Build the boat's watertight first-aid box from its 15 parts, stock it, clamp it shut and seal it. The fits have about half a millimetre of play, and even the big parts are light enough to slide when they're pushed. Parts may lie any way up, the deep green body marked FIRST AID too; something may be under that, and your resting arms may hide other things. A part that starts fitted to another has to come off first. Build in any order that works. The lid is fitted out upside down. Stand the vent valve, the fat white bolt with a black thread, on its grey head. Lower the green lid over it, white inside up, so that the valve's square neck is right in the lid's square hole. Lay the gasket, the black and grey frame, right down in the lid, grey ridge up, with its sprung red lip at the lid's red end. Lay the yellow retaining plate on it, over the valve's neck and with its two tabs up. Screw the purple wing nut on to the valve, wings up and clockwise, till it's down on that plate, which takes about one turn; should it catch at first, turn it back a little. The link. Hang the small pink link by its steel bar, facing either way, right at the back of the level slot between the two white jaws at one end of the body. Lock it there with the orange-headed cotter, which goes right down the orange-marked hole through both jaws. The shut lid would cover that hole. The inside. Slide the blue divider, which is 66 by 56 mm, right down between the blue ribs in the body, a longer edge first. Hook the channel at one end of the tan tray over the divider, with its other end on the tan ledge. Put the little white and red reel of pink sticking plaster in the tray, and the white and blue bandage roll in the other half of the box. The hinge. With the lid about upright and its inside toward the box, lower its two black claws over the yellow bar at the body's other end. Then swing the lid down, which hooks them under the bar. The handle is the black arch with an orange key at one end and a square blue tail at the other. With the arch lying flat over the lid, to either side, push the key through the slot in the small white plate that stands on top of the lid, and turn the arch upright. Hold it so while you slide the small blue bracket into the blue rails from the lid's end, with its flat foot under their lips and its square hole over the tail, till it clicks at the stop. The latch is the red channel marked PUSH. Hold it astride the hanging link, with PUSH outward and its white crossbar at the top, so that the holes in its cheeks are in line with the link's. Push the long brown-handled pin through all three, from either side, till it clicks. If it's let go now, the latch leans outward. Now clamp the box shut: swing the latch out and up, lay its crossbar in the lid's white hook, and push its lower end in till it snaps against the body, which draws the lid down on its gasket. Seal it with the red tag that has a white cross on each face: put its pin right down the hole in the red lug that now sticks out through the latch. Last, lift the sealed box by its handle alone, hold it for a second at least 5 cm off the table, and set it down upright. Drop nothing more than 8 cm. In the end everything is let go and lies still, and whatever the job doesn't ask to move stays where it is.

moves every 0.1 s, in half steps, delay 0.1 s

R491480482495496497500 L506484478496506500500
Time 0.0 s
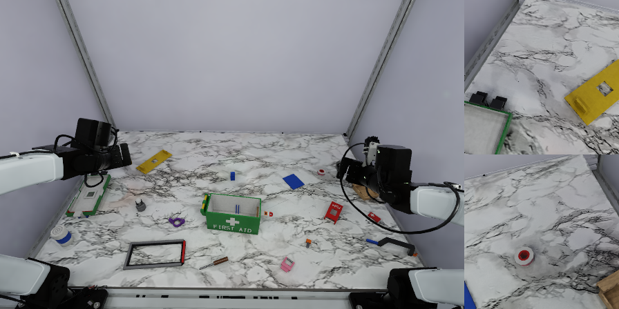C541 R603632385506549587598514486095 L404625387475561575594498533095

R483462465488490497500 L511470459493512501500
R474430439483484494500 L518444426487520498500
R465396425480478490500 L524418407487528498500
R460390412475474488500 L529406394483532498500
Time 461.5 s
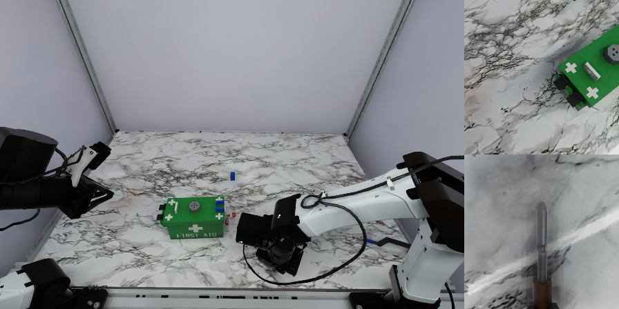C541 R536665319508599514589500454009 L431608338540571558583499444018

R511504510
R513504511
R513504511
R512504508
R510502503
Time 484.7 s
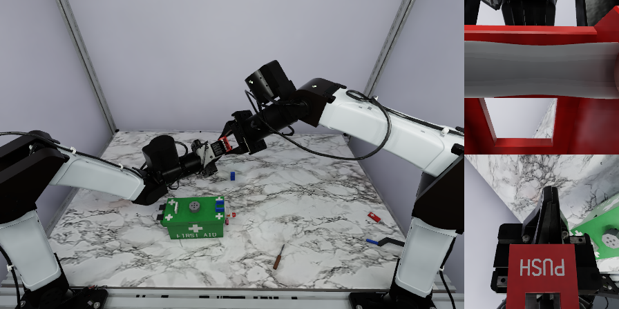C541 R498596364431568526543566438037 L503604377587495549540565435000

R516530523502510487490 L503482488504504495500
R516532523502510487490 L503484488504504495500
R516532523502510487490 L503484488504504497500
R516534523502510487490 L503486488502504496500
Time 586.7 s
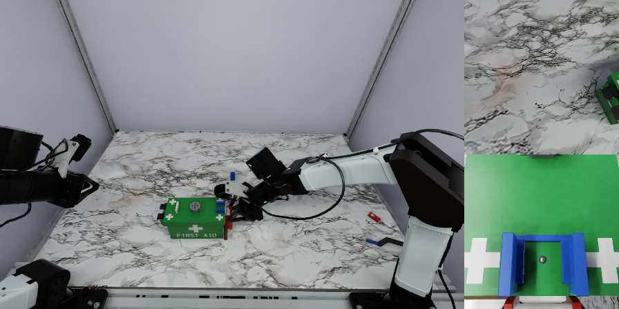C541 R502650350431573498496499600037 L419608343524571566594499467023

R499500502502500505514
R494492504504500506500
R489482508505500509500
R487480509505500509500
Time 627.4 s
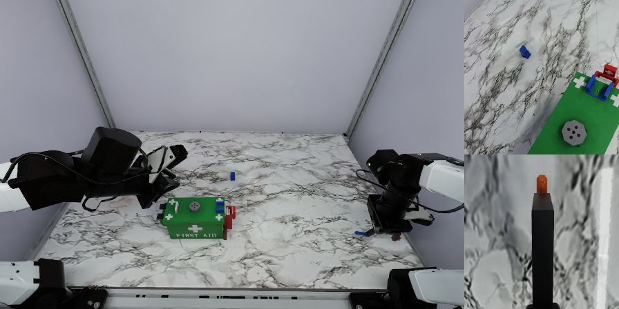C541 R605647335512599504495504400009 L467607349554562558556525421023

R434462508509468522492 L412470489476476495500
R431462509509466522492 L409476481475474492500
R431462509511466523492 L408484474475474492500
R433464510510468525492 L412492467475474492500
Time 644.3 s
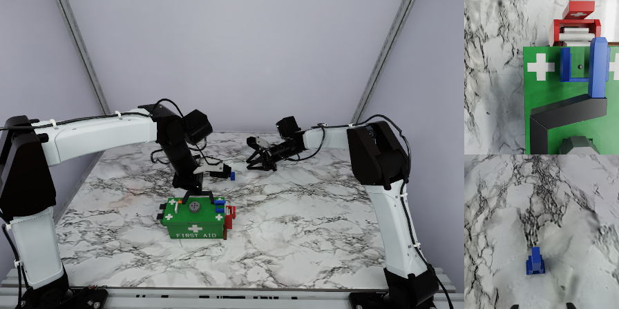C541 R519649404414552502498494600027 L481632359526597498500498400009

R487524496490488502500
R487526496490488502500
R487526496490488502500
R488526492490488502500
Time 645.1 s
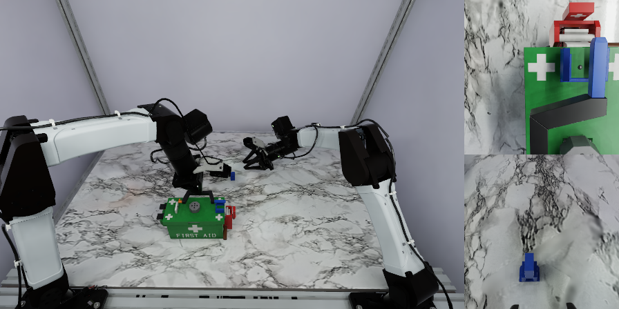C541 R516651406414552497492493599027 L481631359526597499500499400009

R498516486490494502500
R497516488490496502500
R499516488490496502500
R500512491493498501500
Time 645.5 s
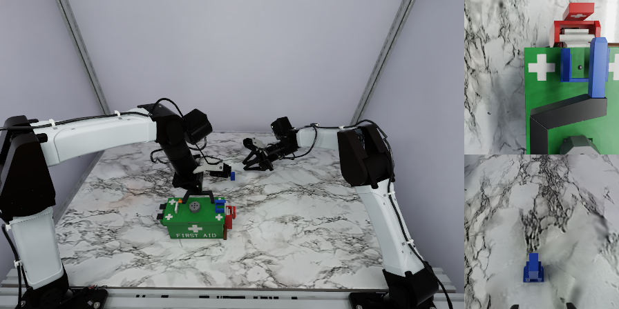C541 R516652406414551494491496599027 L482631359526597499500499400009

R500504496
hold
R499496502
R499496502
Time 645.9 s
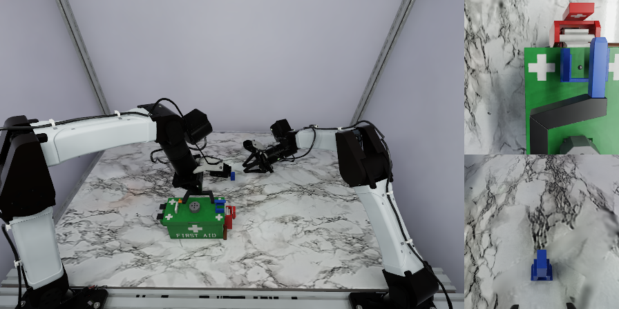C541 R516654404414551492490499599027 L482631359526597499500499400009

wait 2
R484506501
R470512503502502501500
R470512503
R469518505
R473520509
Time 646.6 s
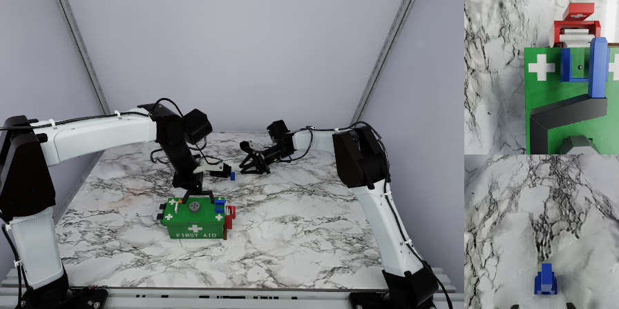C541 R512654403414550491488498599027 L482631359526597499500499400009

R483518512502506501500
R483518512503506499500
R483516512503506499500
R484518510501506498500
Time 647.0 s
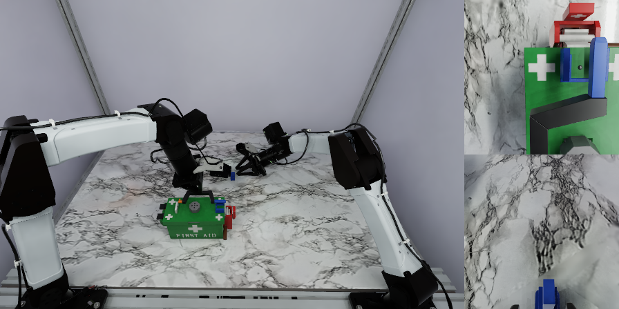C541 R509656403413549491488498599027 L482631359526597499500499400009

R484522510502506496500
R486524511502506496500
R485520513502506496500
R487516514504506497500
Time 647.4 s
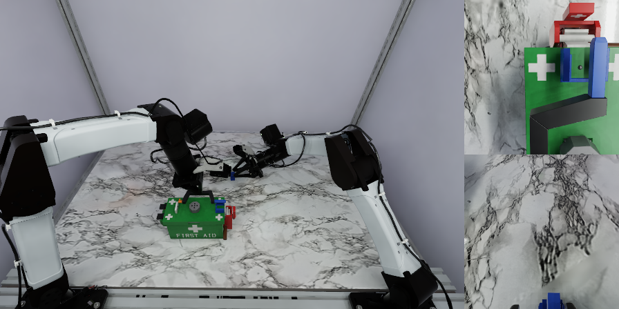C541 R506658402413548490488499599027 L482631359526597499500499400009

R492512516504506495500
R497510516504506495500
R500510518504506495500
R501512516504506495500
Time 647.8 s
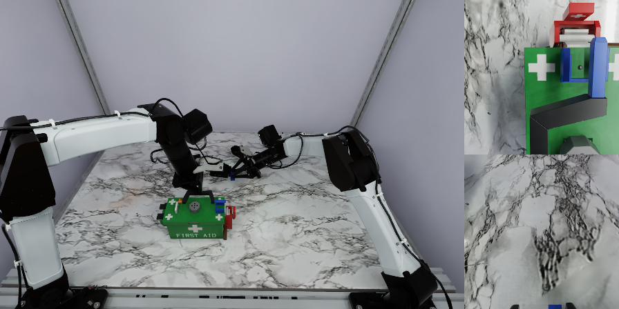C541 R504658402413548489488499599027 L482631359526597499500499400009

R502514514503506495500
R503514512503506495500
R503510512502506496500
R502504510
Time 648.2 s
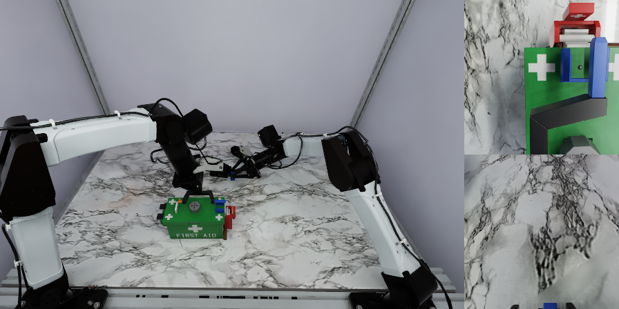C541 R504659403413549491489499599027 L482631359526597499500499400009

R501502507
hold
hold
hold
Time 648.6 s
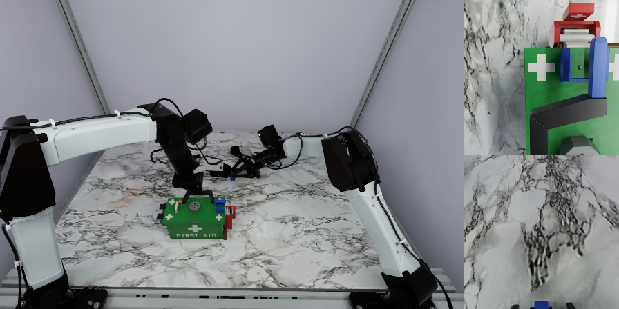C541 R504659404414550493490498600027 L482631359526597499500499400009

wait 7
R504502497
R504504495
R503504495
R503504495
R501504494500500500473
R503504495500500500473
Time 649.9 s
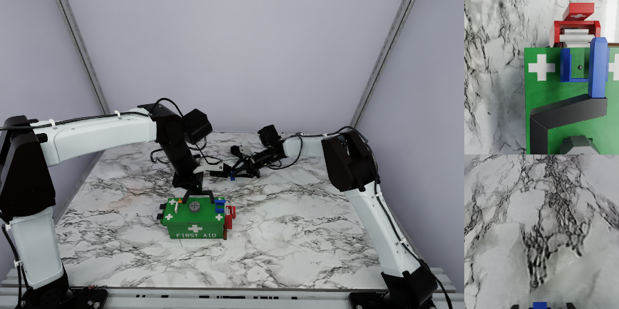C541 R504659404414550493490498600020 L482631359526597499500499400009

R503504495500500500487
R504502495499500497494
R504502495497500496494
R503502493497500496494
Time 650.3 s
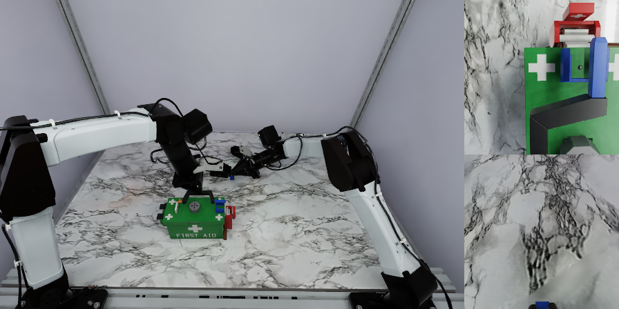C541 R504659404413549493490496599007 L482631359526597499500499400009

R504502495
R504502495
R504502495
R504502497
R503502495
R504502497
R504502497
hold
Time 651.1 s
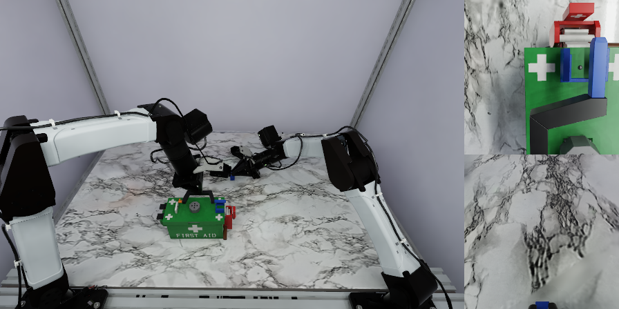C541 R504660403413549492490497599007 L482631359526597499500499400009

hold
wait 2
R501492503 L502510501
R504484502498502499494 L503520504503500499492
R504478502 L505526504
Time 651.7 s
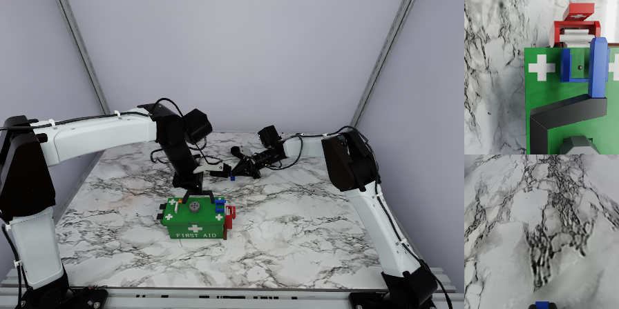C541 R505660403414550492490498599007 L482631359526596499500499400009

R501478503 L501526503
R497474505 L496528498
R497468507 L494530495
R497462512 L490536493497500505492
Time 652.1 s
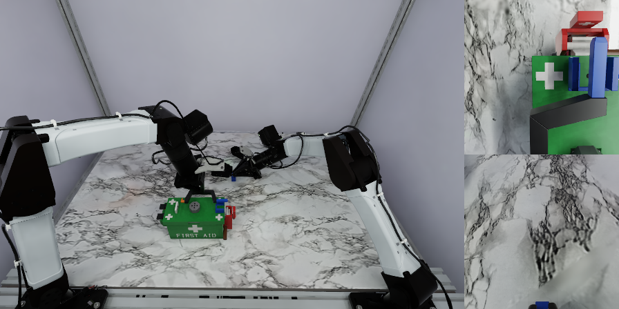C541 R505660402415551492490500600007 L483632360528596501500501400009

R494456513506500505494 L490536493497500505492
R493452514508500506494 L492530494
R493454519508500506494 L492526494
R491454518510500507494 L492524494
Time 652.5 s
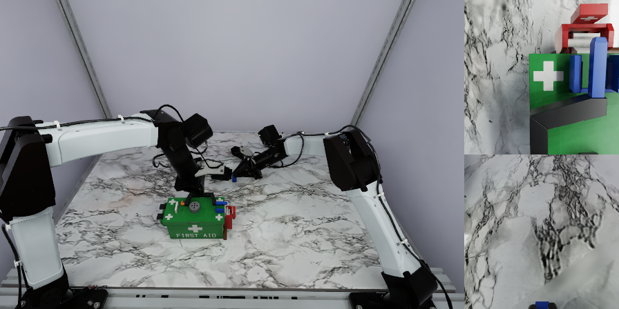C541 R506660401416553490491503600007 L482635360528596500500500400009

R490454520512500508494 L492518494
R490454522514500509494 L492518494
R490454522514500509494 L490518493497500505492
R488454521513500511494 L490518493497500505492
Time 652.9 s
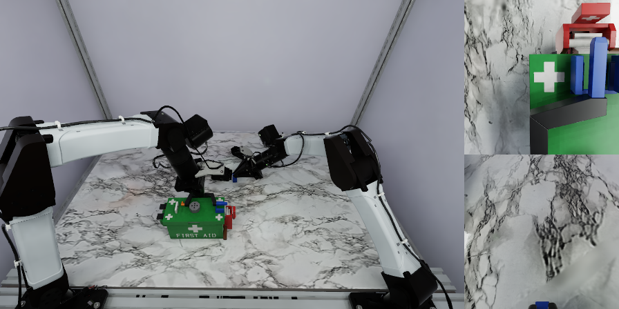C541 R506659401416553490491504600007 L483635360528596500500500400009

R489456519511498510494 L492514494
R489456519511498510494 L495510497
R490460515509498509494 L496506498
R495476506505498507494 L497504501
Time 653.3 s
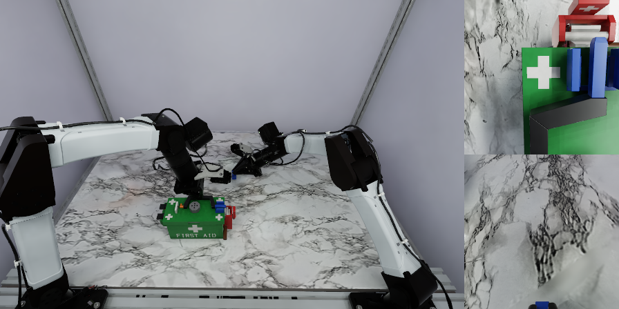C541 R505656403415553492491500600007 L482637359526596499500499400009

R497490501
hold
hold
hold
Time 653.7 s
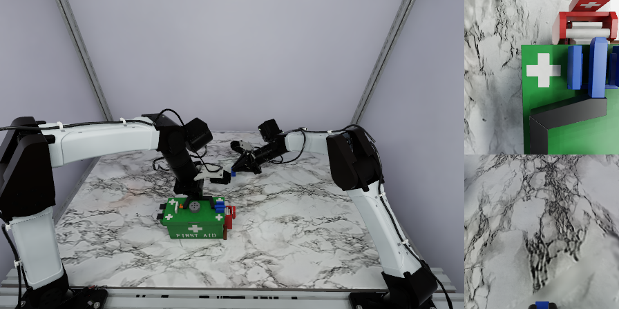C541 R505654404415552493491499600007 L481637359526597500500499400009

hold
hold
R501504498
R501506498
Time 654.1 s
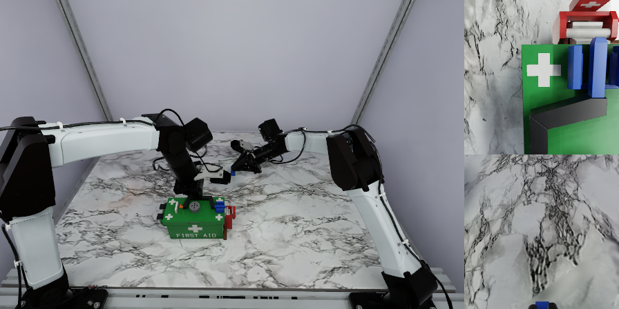C541 R505653404414550493490498600007 L481637359526597500500500400009

R501508498
R501508498
R503506499 L497500501
R501506498 L493500501
R501506498 L491500500
R501506498 L489498499
R501506498 L490496497
R501506498 L491494500
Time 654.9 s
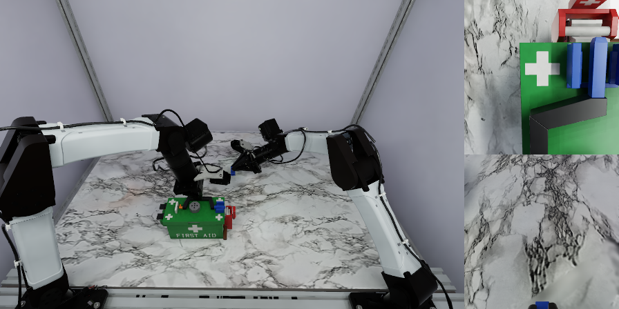C541 R505653404414550493490498599007 L481638359525597499500499400009

R501506498 L491496500
R501506498 L489496499
R501506498 L489498499
R501506498 L489500499
R501506498 L488498501
R501506498 L488496501
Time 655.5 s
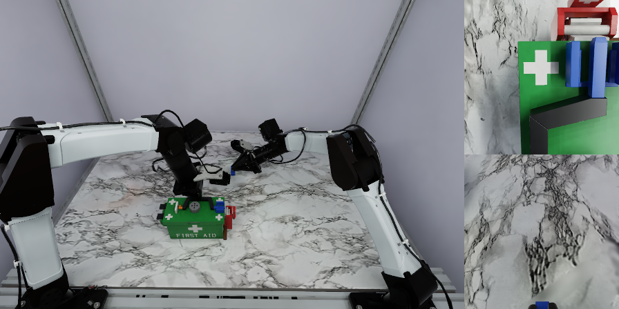C541 R505653404414550493490498599007 L481638359526597500500500400009

R501506498 L488496501
R501506498 L487494500
R501506498 L485494499
R501506498 L484496501
R501506498 L479496501
R501506498 L478496500
R501506498 L475496501
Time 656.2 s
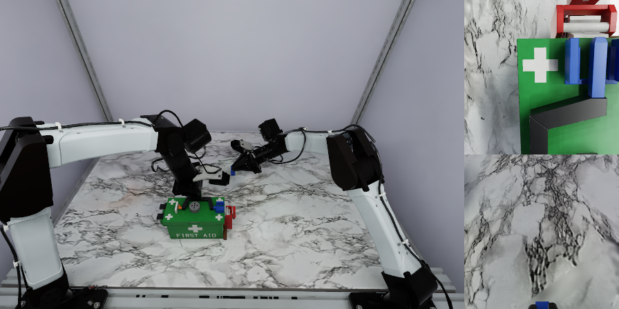C541 R505653404414550493490498599007 L480638359526597500500500400009

R501504498 L476496500
R501504498 L478496500
R501504498 L478498500
R501504498 L478498500
